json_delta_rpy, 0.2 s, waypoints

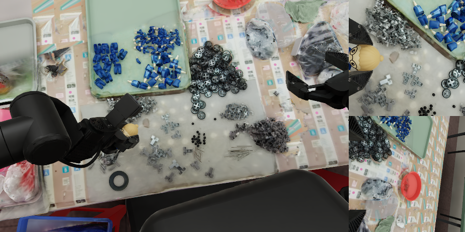R 370 -337 239, 79 20 -58, 26 -97 2, 108. L 308 141 84, 18 -27 -95, -86 -52 -1, 46. Camera 157 35 853, 22 -4 -97, -20 -98 0

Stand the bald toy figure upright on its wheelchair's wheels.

{"left": {"position": {"x": -2.7, "y": 2.6, "z": 4.5}, "rotation": {"roll": -5.7, "pitch": -3.0, "yaw": 6.7}, "grip": 0.37}}
